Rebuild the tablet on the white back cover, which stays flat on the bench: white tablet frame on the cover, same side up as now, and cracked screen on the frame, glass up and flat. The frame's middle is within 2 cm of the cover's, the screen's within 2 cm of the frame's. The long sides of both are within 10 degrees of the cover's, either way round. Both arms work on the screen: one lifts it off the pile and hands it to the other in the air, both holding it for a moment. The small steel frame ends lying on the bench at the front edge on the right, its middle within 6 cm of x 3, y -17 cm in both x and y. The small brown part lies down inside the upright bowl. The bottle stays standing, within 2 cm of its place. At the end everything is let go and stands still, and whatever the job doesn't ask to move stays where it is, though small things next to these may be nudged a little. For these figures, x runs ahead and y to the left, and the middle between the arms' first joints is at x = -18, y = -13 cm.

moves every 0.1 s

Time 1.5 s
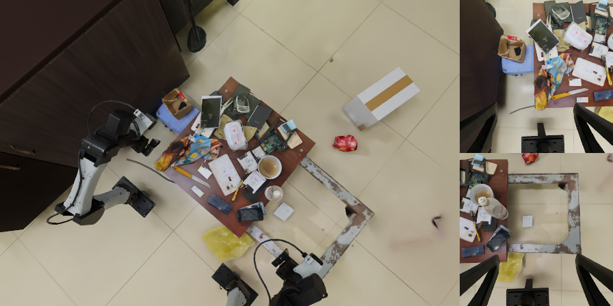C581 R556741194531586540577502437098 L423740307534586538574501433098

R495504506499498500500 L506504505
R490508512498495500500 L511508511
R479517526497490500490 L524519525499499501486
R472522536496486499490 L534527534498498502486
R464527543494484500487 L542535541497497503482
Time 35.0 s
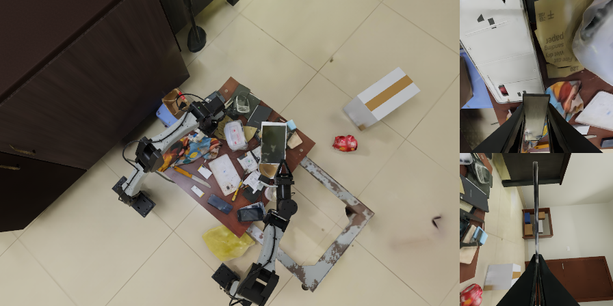C581 R551760283499505600501400505003 L473800323504600503570500428030

L506468425505537496490
L507474425504537497490
L508478424504537496490
L510483424503537496490
L511486425503536496490
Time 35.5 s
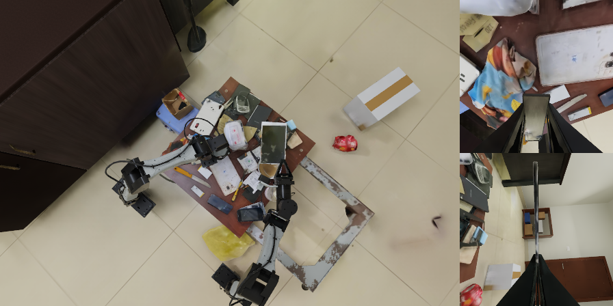C581 R551760283499505600501400505003 L477796289506600502527500404030

L513490426503535496490
L513494426502535496490
L514498427501534496490
L515501427501533496490
L516502427501532496490
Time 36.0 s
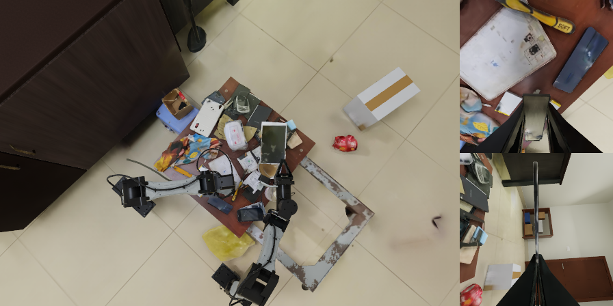C581 R551760283499505600501400505003 L483799256508600499481501402030

L516505426500532497490
L516510428500530499490
L519515430500529500490
L530514439501520500490
L537513448501513500490
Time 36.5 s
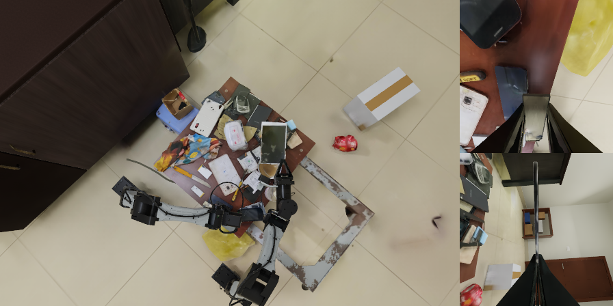C581 R551760283499505600501400505003 L489807225505600497446500416030

L533515464502506501490
L526518475502502501490
L517514487
L512509495
L509502499501499497490
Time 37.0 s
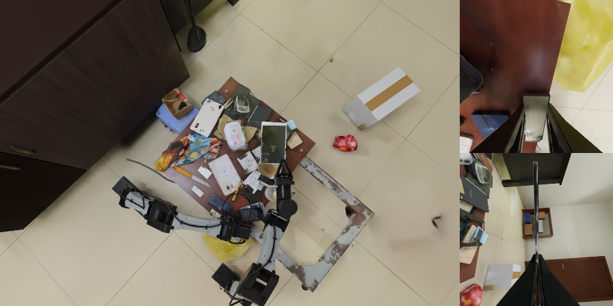C581 R551760283499505600501400505003 L495816217500600499442499418030

L509501499501499497490
L508501498500499497514
L507501498500500498514
L505500499501500499510
L504500499
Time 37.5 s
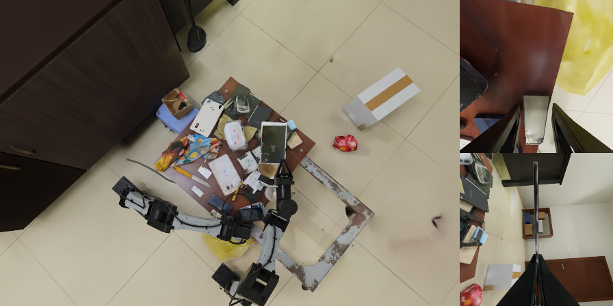C581 R551760283499505600501400505003 L496816217502600499443500418042

L504499499
L504499499
L503499499
L502499499
hold
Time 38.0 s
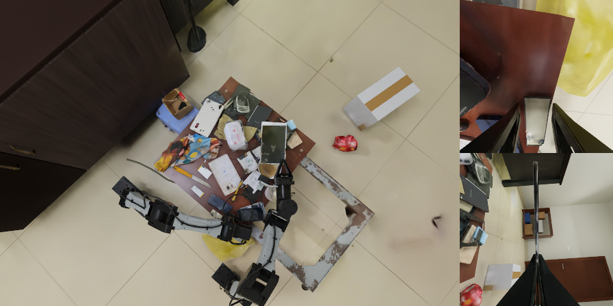C581 R551760283499505600501400505003 L497816217503600499443501418042

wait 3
L500493500
L500488501
L494474510
L488462520
L480451539500498496500
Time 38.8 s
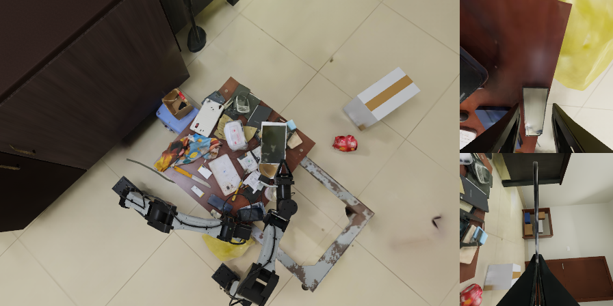C581 R551760283499505600501400505003 L494813219499600500443500418042

L474442557502495494500
L478447574510485490500
L483459581519476487500
L485472583526467487493
L488477585530460485493
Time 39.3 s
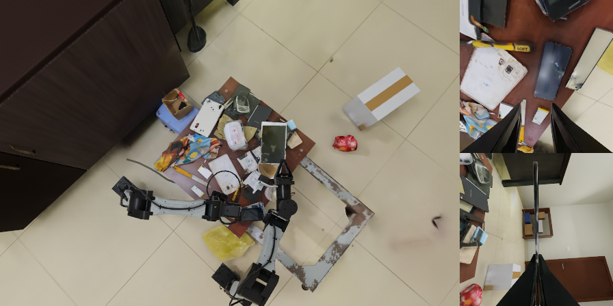C581 R551760283499505600501400505003 L487798246508598519467520408038

L489476588532456484493
L489472590534454482500
L490469591535453481495
L489469591536453480500
L489471590536453480494
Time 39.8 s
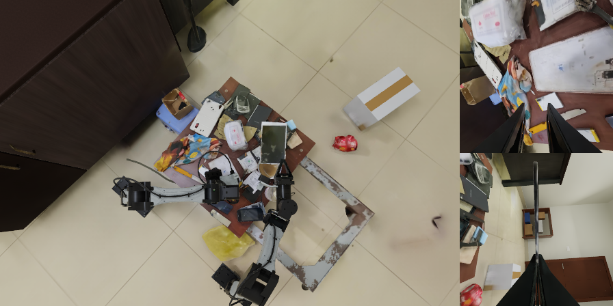C581 R551760283499505600501400505003 L485792278502580559525557422028

L490475589536454481500
L488490583531462484500
L488502578526469486500
L486515565518481491500
L487525555512489494500
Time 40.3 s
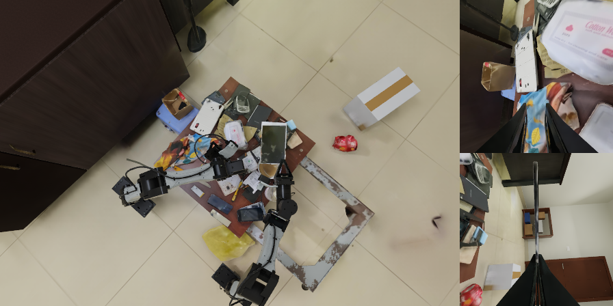C581 R551760283499505600501400505003 L483795308486560579564566461025

L483530543507496500500
L478537537503499507500
L478534529501500510500
L479527524500501509500
L483516517500501507500
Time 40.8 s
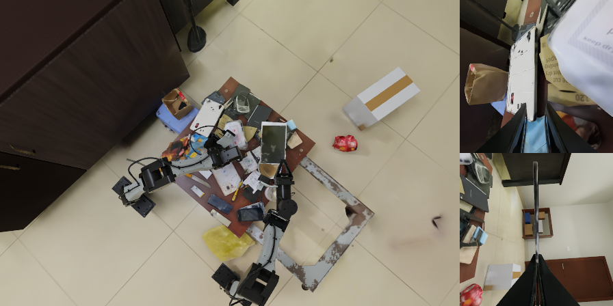C581 R551760283499505600501400505003 L480807320484557580567566466025

L485510512500501507500
L487507507500501506500
L488506504500501505500
L488505503500500505500
L488503503500500505500
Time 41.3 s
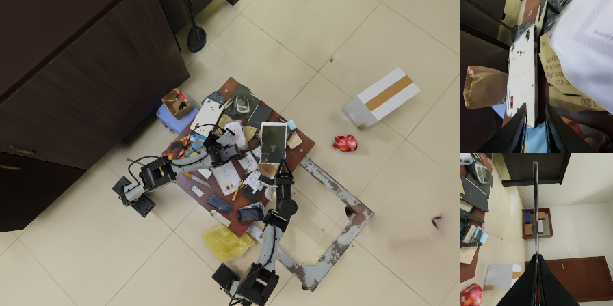C581 R551760283499505600501400505003 L480809322485557581565567465025

L489503503500499504500
L489503503500499504500
L490502503501499503500
L492501503
L496499502
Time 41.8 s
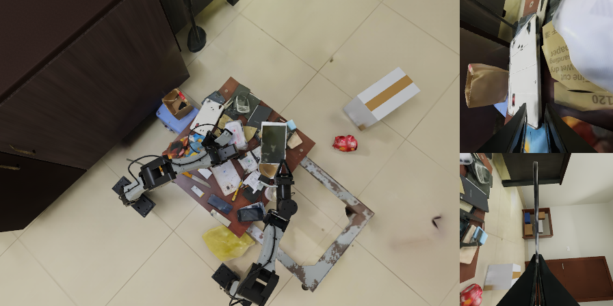C581 R551760283499505600501400505003 L477811322482557580562570465025

L500496501
L501497501
L501497500
L501497500
L501498500
L501498500
L501498500
L501498500
L501498500
L501498500
L501498500
hold
L501498500
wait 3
L501500503
L501502505
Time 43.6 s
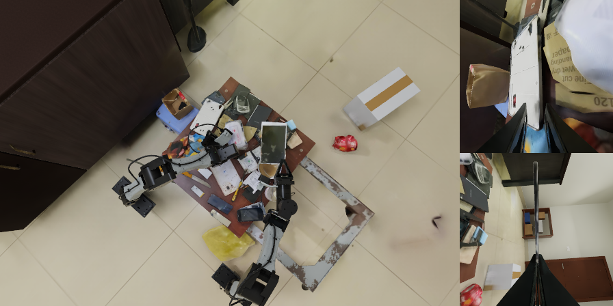C581 R551760283499505600501400505003 L477810323482556581563570465025

L500504508
L499506511
L497509511
L496511509
L494512506498501502500
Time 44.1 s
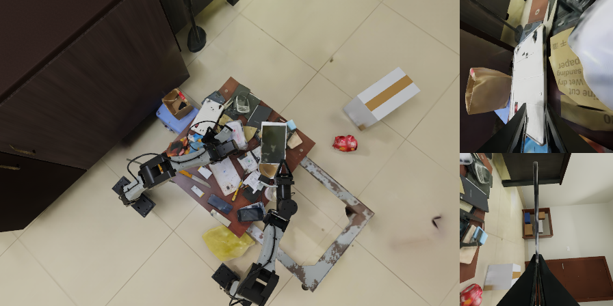C581 R551760283499505600501400505003 L477810327483555582565569467025

L492514504498501503500
L491515502497501504500
L493513501497500503500
L495512501497500502500
L495512500
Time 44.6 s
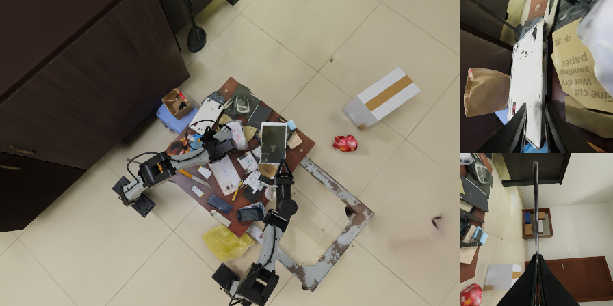C581 R551760283499505600501400505003 L476811328483555582564570467025

L495512500498500501484
L496511499498500502484
L497509499498500502493
L497508500
L498508500
L498508500
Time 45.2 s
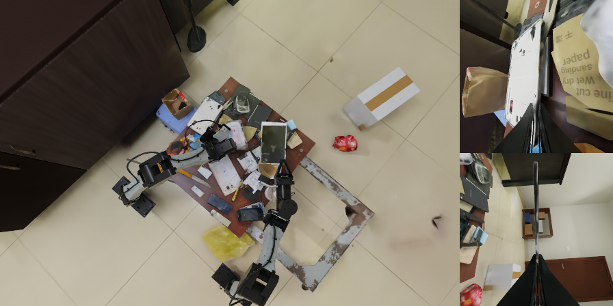C581 R551760283499505600501400505003 L475812328483555582564570466009

L498507499499500502490
L499506499499500503490
L500503499500500504500
L502499499502500505500
L507491500504500505500
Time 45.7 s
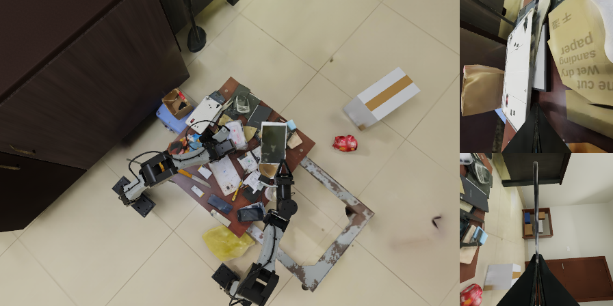C581 R551760283499505600501400505003 L473815328479556580559573465000

L509486500506500506500
L511483499509500507500
L512480498510501509500
L513476498512501511500
L512472498514501513500
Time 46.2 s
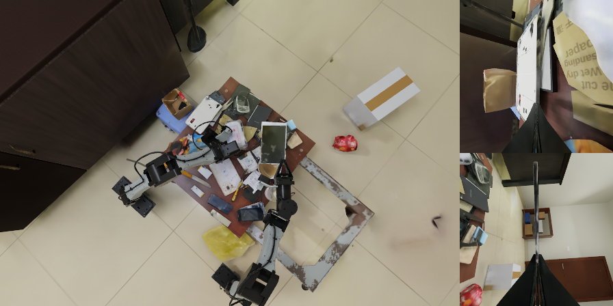C581 R551760283499505600501400505003 L474811328471547583545584469000

L511468500516500515500
L510464500517501516500
L511464501518501514500
L511464501518501513500
L512472501515502505500
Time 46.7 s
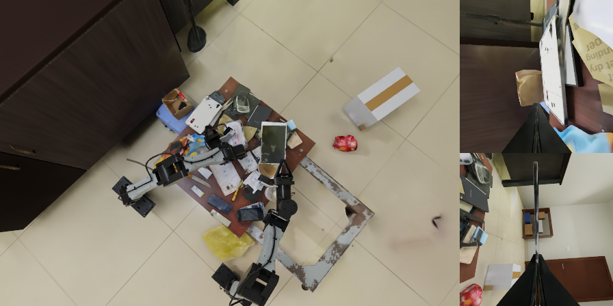C581 R551760283499505600501400505003 L474802327460526588517596479000

L514482501513502496500
L511486499509502494500
L511488498507502495500
L510490498506502495500
L510490498505502496500
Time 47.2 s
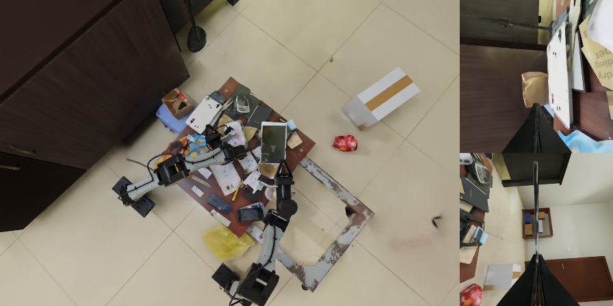C581 R551760283499505600501400505003 L475800328461520590517597485000

L508492498504501497500
L506494499503501497500
L502498500
hold
L497502499
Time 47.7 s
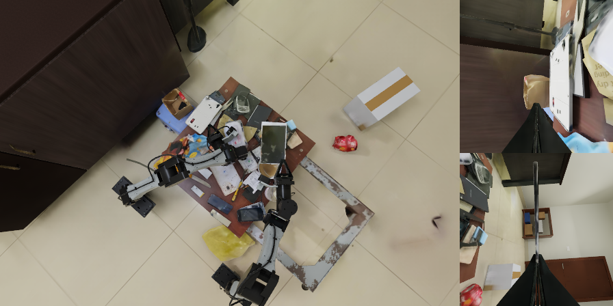C581 R551760283499505600501400505003 L478798327463518591521597489000

L497502499
L497502499
L498501499
hold
hold
